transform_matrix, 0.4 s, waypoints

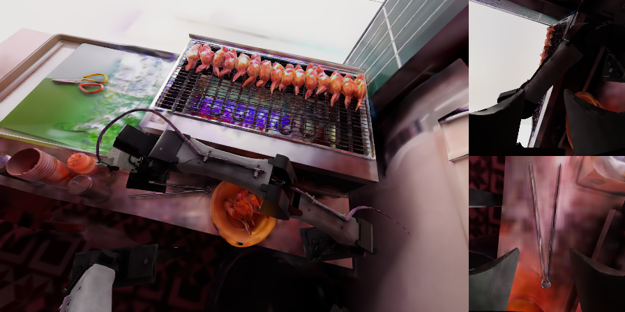R 235 228 141, 5 55 -83, 99 -11 -1, 72. L -111 -170 314, 68 -74 0, -21 -20 -96, 55. Camera 32 25 702, 42 -9 -90, -10 -99 5
right matrix: 0.095 0.994 0.048 0.235 0.828 -0.105 0.550 0.228 0.552 -0.013 -0.833 0.141; gripper: 0.072
left matrix: -0.707 -0.211 0.675 -0.111 -0.645 -0.199 -0.737 -0.170 0.290 -0.957 0.005 0.314; gripper: 0.055

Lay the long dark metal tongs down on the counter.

done
